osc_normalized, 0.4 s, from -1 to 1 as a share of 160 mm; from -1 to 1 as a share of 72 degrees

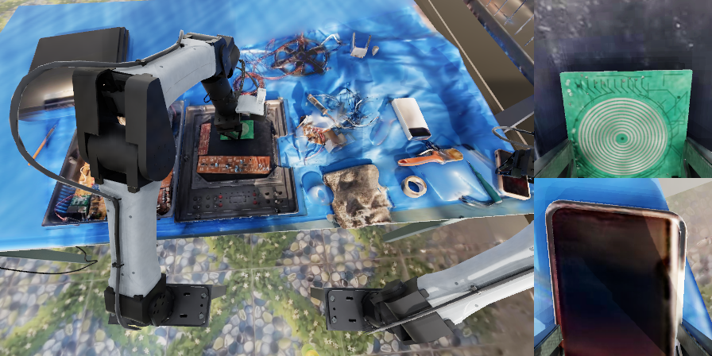R 320 -649 14, 27 -9 -96, -32 -95 0, 66. L 452 98 21, 1 -16 -99, -100 -5 -1, 64. Camera 53 -1 547, 42 1 -91, 2 -100 -1

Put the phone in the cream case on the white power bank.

[0.016, -0.014, 0.269, -0.015, -0.007, 0.001, 0.47, 0.016, -0.014, 0.319, -0.001, -0.036, 0.024, 0.53]
